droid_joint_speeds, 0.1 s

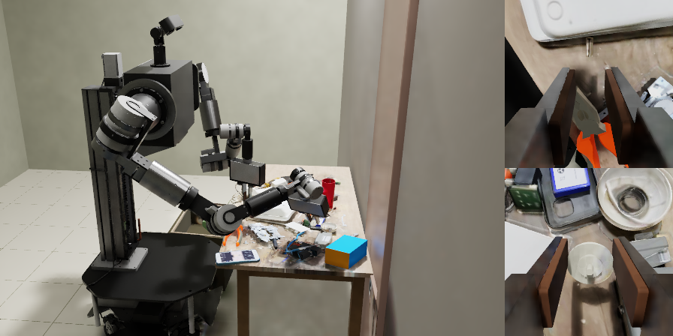R joints 146 -91 -131 -57 51 74 -32, 575 -21 66, 22 52 -83, 92 -40 0, 25. L joints -104 -109 160 -106 -8 128 -142, 305 84 93, -1 0 -100, 92 -40 -1, 16. Camera 529 -1771 913, -10 93 -34, 99 11 0

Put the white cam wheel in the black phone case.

[0.26, -0.64, 0.08, 0.83, -0.45, -0.27, 0.27, 0.72, 0.00, 0.00, 0.00, 0.00, 0.00, 0.00, 0.00, 0.77]
